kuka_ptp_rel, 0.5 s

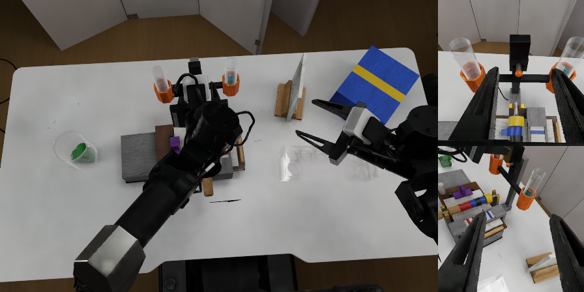R joints 10 96 -79 3 41 -26, 376 -148 330, 57 78 -25, 82 -53 22, 56. L joints -41 127 -121 23 40 -21, 474 51 281, 94 4 -35, 5 -100 2, 52. Camera 159 29 895, 30 -2 -95, -6 -100 0

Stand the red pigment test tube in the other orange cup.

R: GRIP(56.2)
L: PTP_REL {A1 0.04, A2 0.00, A3 0.40, A4 -0.35, A5 0.00, A6 0.00}
L: GRIP(52.7)
